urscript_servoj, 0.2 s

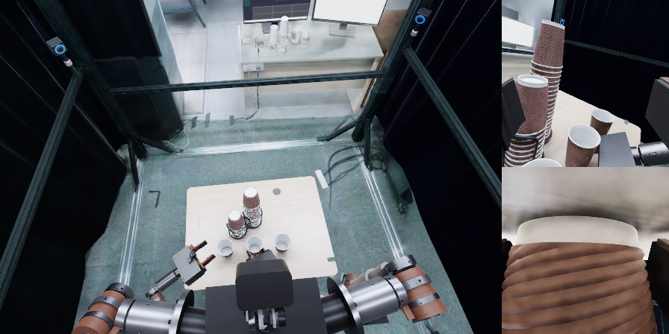R joints -93 101 42 -63 -75 40 -93, 325 -1 21, 80 30 -52, -35 94 0, 70. L joints -50 -67 122 -111 17 -34 -26, 272 208 292, 51 -85 14, -85 -47 25, 72. Camera -83 15 1514, 53 -2 -85, -8 -100 -3
servoj([-1.6156, 1.7608, 0.7249, -1.1071, -1.3167, 0.7002, -1.6230]) # right
rq_move(8) # right
servoj([-0.8810, -1.1742, 2.1270, -1.9346, 0.2901, -0.5864, -0.4554]) # left
rq_move(0) # left

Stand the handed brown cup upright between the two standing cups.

rq_move(0) # right
